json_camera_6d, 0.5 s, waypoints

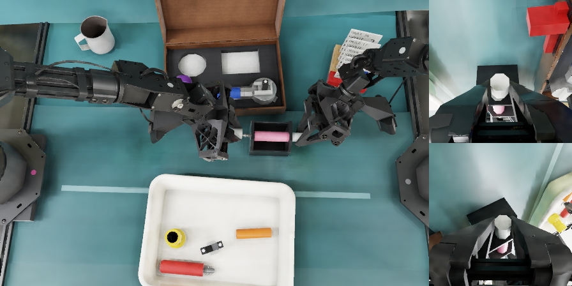R 181 -13 780, -49 62 61, -5 68 -73, 17. L 43 -21 783, 51 27 81, 6 -96 28, 19. Camera 792, -2 -30 -95
{"right": {"position": [0.181, -0.013, 0.780], "rotation": [0.869, 0.389, 0.306, -0.045, 0.678, -0.734], "gripper": 0.017}, "left": {"position": [0.043, -0.021, 0.783], "rotation": [-0.855, 0.097, 0.509, 0.061, -0.957, 0.284], "gripper": 0.019}}

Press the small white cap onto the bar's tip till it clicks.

{"right": {"position": [0.181, -0.013, 0.780], "rotation": [0.868, 0.390, 0.307, -0.045, 0.678, -0.733], "gripper": 0.000}, "left": {"position": [0.063, -0.017, 0.781], "rotation": [-0.860, 0.089, 0.502, 0.062, -0.959, 0.276], "gripper": 0.000}}
